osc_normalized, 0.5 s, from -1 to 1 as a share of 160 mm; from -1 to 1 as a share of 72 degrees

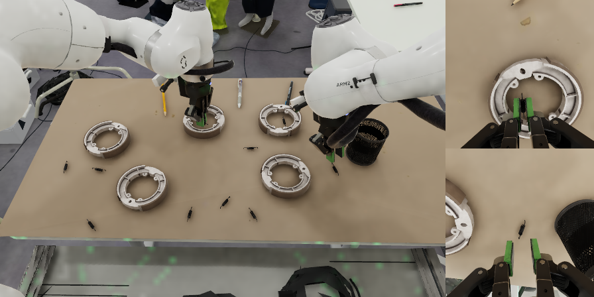R 418 -270 57, -15 -20 -97, 51 -85 10, 21. L 572 80 29, -1 0 -100, 92 -39 -1, 6. Camera -124 -6 705, 66 2 -75, 1 -100 -2

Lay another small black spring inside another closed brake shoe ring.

[-0.006, -0.001, -0.001, -0.002, 0.001, 0.003, 0.48, -0.003, -0.005, -0.058, 0.000, 0.000, 0.000, 1.00]
